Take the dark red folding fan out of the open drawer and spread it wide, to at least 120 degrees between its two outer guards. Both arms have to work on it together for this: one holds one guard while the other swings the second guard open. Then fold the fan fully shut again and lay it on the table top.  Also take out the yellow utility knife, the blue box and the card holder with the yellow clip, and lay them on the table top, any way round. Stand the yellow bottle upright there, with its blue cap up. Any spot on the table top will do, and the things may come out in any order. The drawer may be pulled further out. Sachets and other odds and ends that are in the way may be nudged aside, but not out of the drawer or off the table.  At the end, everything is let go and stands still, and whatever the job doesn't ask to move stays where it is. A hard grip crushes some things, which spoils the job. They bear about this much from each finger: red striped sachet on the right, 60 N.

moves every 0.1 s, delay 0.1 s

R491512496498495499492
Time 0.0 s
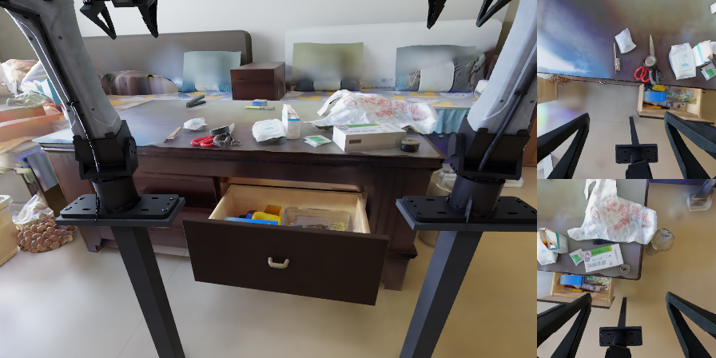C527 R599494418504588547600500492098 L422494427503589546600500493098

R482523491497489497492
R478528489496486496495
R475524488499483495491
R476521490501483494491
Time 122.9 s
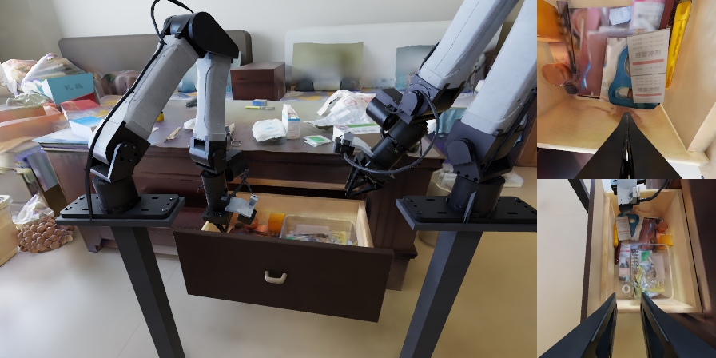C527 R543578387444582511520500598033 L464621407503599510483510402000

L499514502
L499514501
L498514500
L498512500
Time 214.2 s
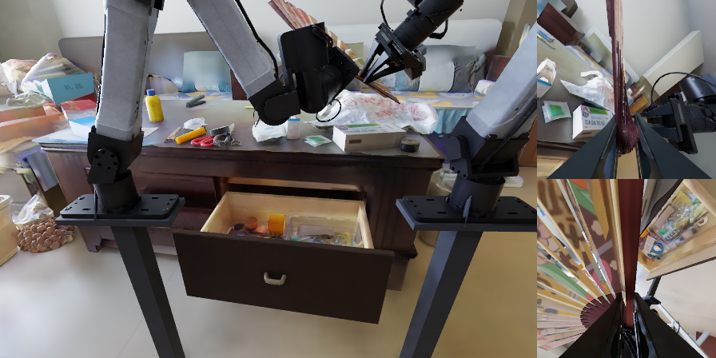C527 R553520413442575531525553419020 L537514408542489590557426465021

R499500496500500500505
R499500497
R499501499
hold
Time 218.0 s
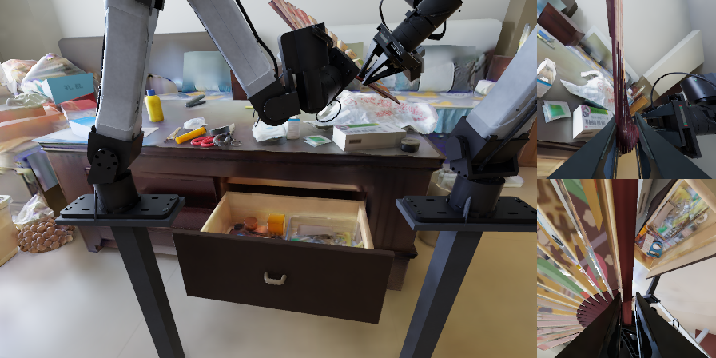C527 R551520412441575530525552418020 L537514408542489590557426465021

R500503503501500499492
R500503502501500499492
R501503501500500499492
R501502501500500499494
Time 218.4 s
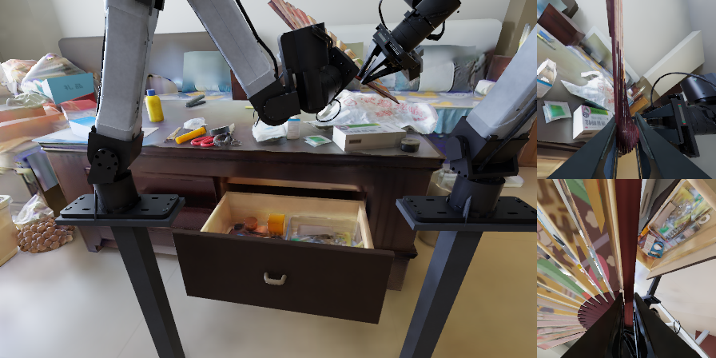C527 R551520413441575530525553419015 L537514409541489590557426465021

R501502501500500499495
R501502501500500499495
R501502501500501499504
R501502500
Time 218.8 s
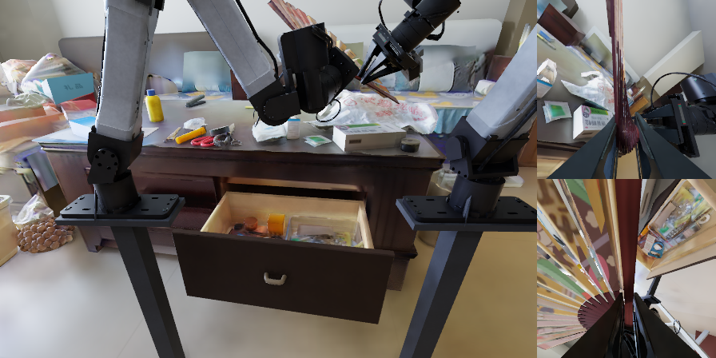C527 R551520413441575530525553419015 L537514409541489590557426465021

hold
hold
hold
hold
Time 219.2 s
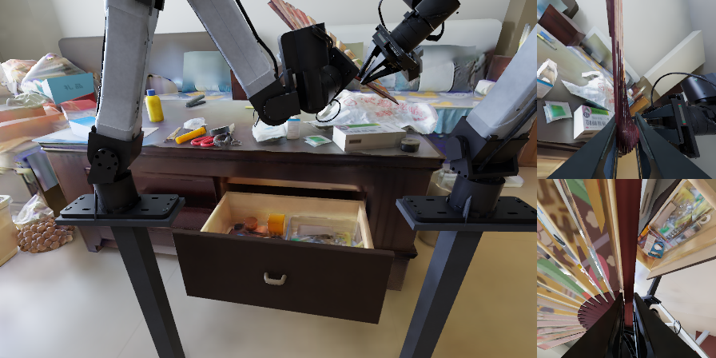C527 R551520413441574531525553419015 L536514409541489591557426465021

R501501498498502501500
R502502496497504501500
R502503493494507503500
R503504490491511504500
R503505488488513505500 L501498500
R503505486486515506500 L500497500
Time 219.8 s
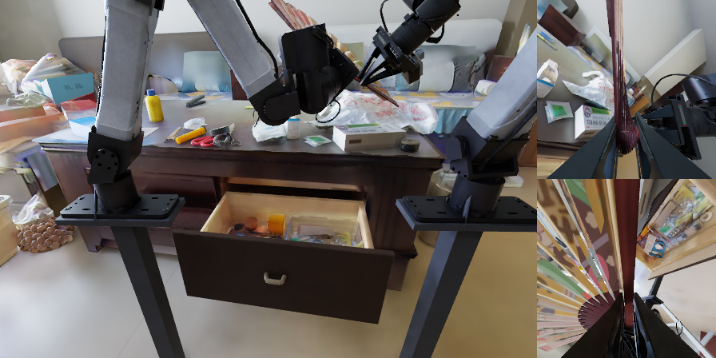C527 R551521412441574532519551416015 L537515409541490591558426465021

R502504488488512505500 L500497500
R502504488488512506500 L500497500
R501504487488512506500 L501497500
R501503488489511505500 L501497499
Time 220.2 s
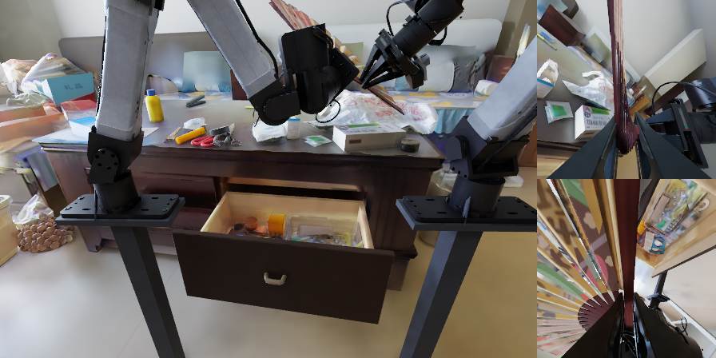C527 R552522410441574532509545411015 L537515409541490591558426465021

R501502489490510505500 L500498499
R500502489490509505500 L500498499
R500501491491507504500 L500498500
R500500492493506503500 L500498500
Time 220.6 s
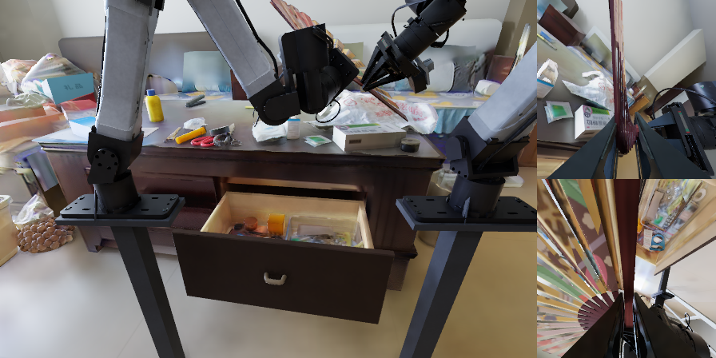C527 R552523409441574532502541409015 L537515409541490591558426465021

R500500493494504503500 L500498499
R500500493494504502500 L501498499
R500500494495504502500 L501498499
R500500494495504502500 L501498499
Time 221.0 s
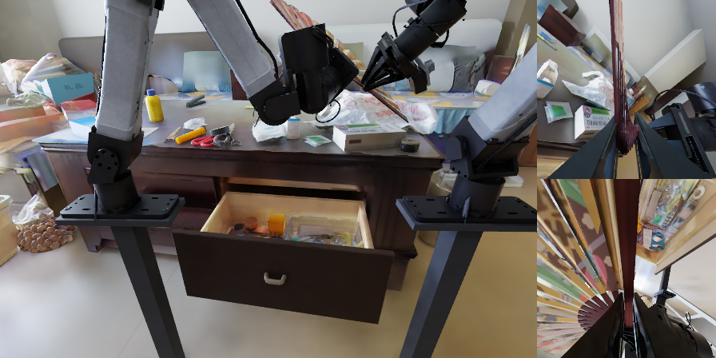C527 R552523408441574532501540408015 L536515409541489591558426465021

R500500494495503502500 L501498499
R500500495496502502500
R501501496497501501500
R501501497497501501500
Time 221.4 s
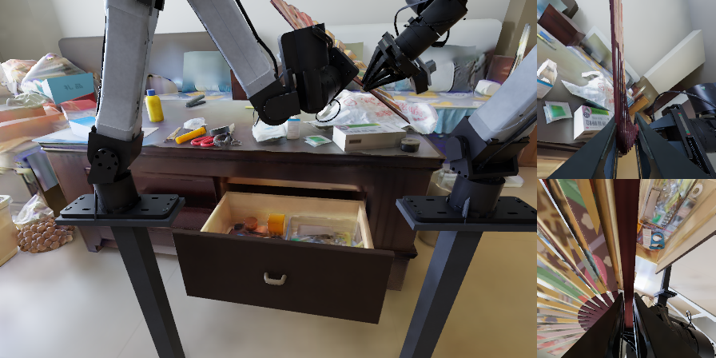C527 R552523408441574532498539408015 L537514409541489590557426465021

R500500498
R500500498
hold
hold
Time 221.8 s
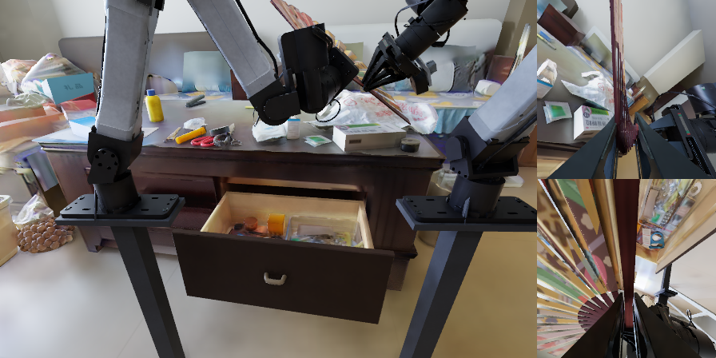C527 R552523408441575532497537407015 L537514409541489590557426465021

hold
hold
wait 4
R499499499500499500514
R500499499
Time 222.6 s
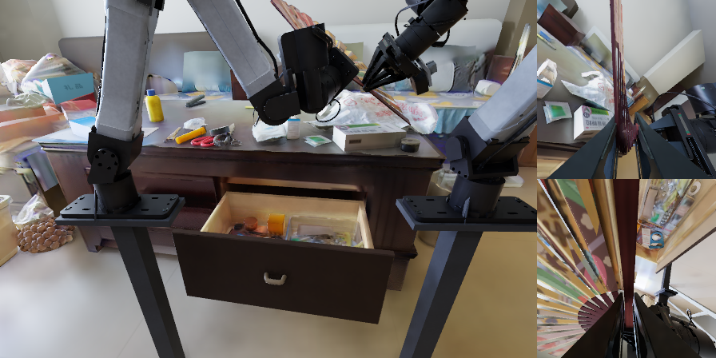C527 R552523407441575531497536407018 L537514409541489590557426465021

R500498499
R501496504503499500493
R503493502503498500493
R505491500503498500500
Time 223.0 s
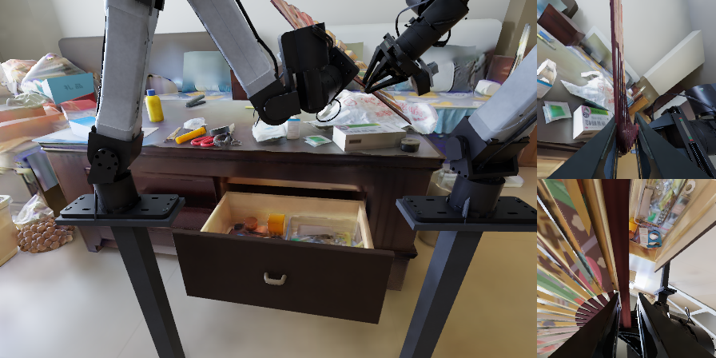C527 R552523407441575530496534406022 L537514408542489590557426465021

R507490498503498499500 L499501501
R508489497504497499500 L498503502
R515501493506493496493 L497505502
R522511489509488494493 L496506503499498503490
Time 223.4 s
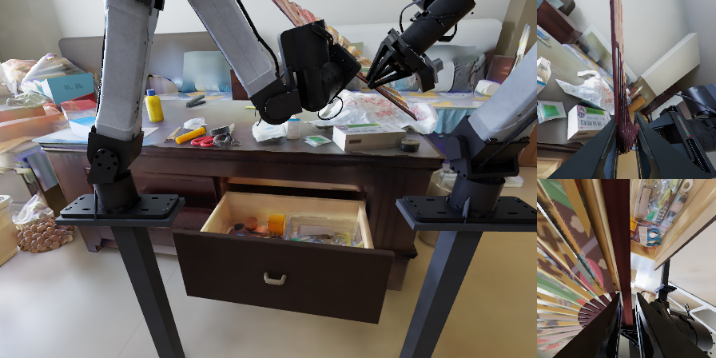C527 R554521406440575529495533406019 L538512408544487589553424463021

R526521484510484491491 L495507504499497504490
R526529479510481490494 L495508505499497504490
R510525488510482493500 L495508504499497505490
R496521498511486496500 L496507503499498505490
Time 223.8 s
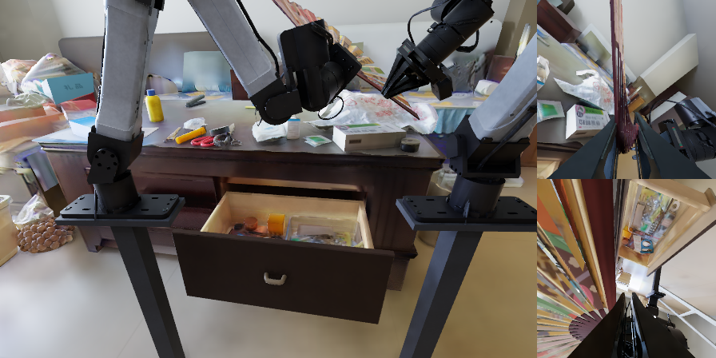C527 R563529400443578525505534406010 L538512407543487589553424463021

R488516508510490497500 L497507502499499504490
R486512515511492498500 L498507502499499504490
R492502526512495498500 L499506501500500504490
R498497531511498498500 L498505501500500503490
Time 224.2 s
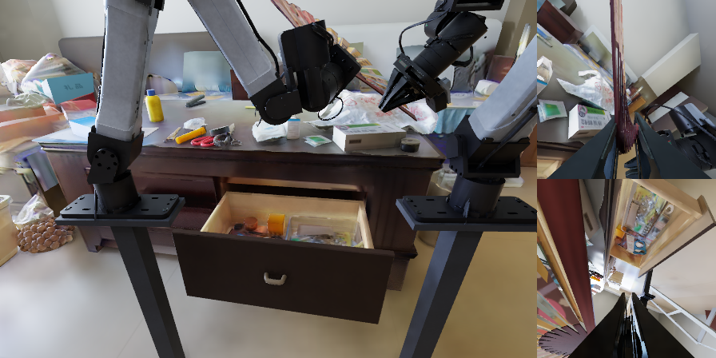C527 R559533399441578520513534407010 L538513408542488590555424464021

R501493536514495496500 L498503501
R502486540520490495500 L499502501
R501481543525486494500
R501481542527483493500 L500498500
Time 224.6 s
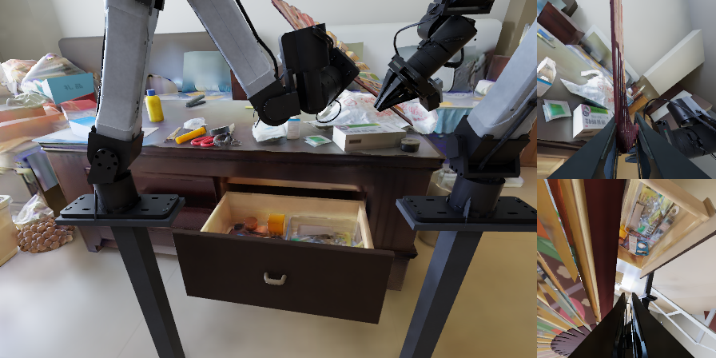C527 R559533405441578520516536408009 L537515409541489590557426465021

R499479542529482493500 L501498498
R498477544531481493500 L503498496
R495474545532481493500 L505497492501503500490
R494471548534481493500 L507498491501504500490
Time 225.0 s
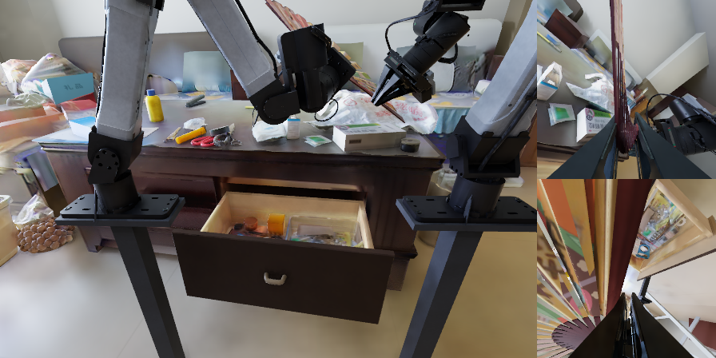C527 R559532410441578519530543415009 L535514411537490592558425468021

R492467550536480494500 L508498491501505500490
R490465551537480495500 L509499491501506500490
R487463551538479495500 L509500491501506501490
R484462550539477496500 L509500491501505501490
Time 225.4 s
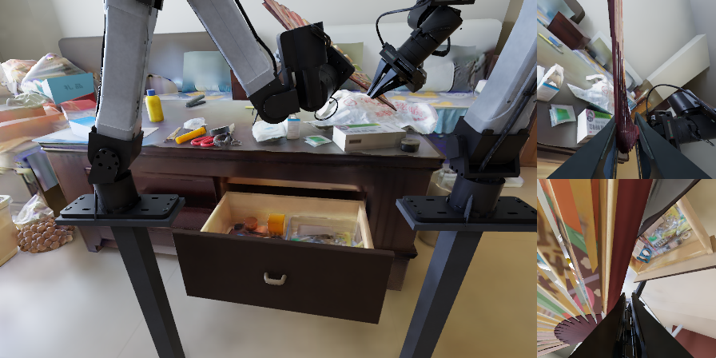C527 R558528416441578521543552426009 L534514411537489592558425468021

R481460548540475496500 L508500492501505500490
R479459547541474496500 L508500493500505500490
R476458545542473497500 L507500494500504500490
R474457542542472498500 L507500495500504500490
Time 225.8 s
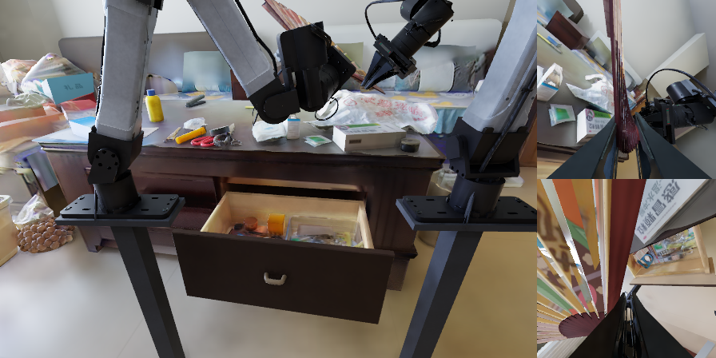C527 R555523422441577523557560445009 L535514410538489592558426467021

R471456540541471499500 L505501497500504500490
R468455538541470499500 L505501498500503500490
R466455534540470500500 L504501499
R465456529539469501500 L503501499
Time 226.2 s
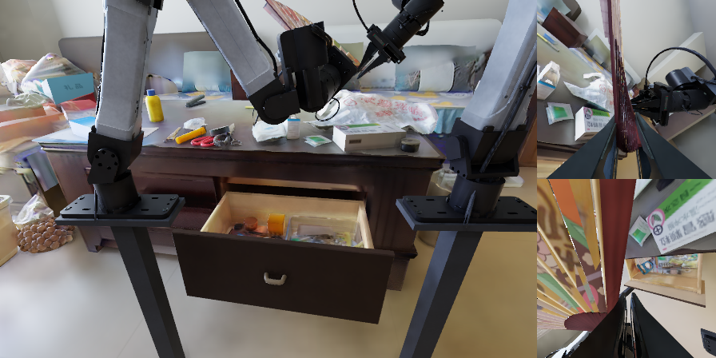C527 R551518427439576525570566471009 L536514409540489591557425466021

R464457524537469501500
R462458521536469501500 L500501502
R461459516534468501500 L499501502
R461461512533468501500 L498501503
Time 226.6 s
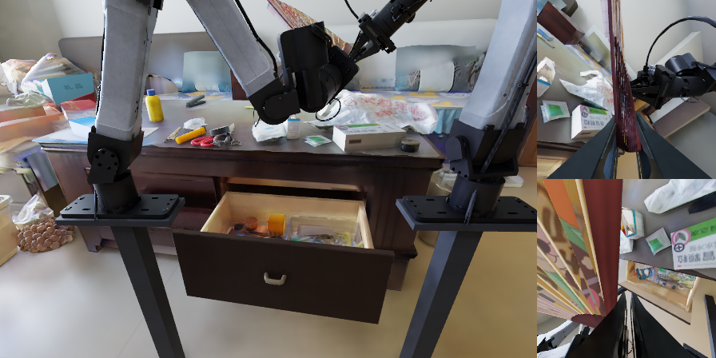C527 R545511431436573525575566501009 L537514408543489590555425464021

R461463507531469500500 L497502504
R462465504530469499500 L496502505500497502490
R461466500530470498500 L496502505500497502490
R461467497529470497500 L496502505500497502490
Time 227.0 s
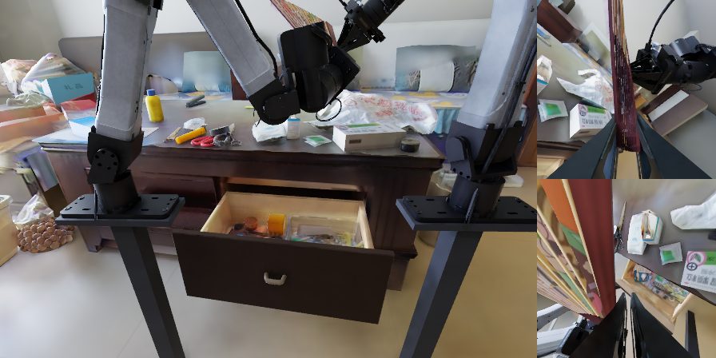C527 R538505431434572522575560529009 L538513408544488589555425463021

R463470495529470497500 L496502505500497502490
R463471492528470496500 L496502505500497501490
R464473489528470496500 L495502505500496501490
R464474487527470496500 L496501505500497501490
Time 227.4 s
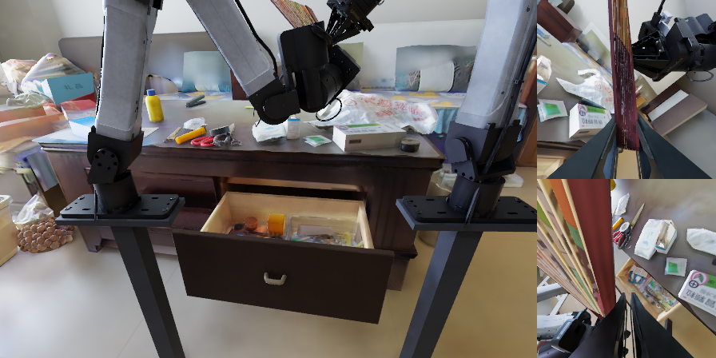C527 R530501429435573520569547555009 L538513408544488589555425463021

R467477485525472497500 L496502505500497501490
R470480486523474498500 L496502505500497501490
R473482487520477499500 L496501504500497501490
R478484490516482500500 L496502504500497501490
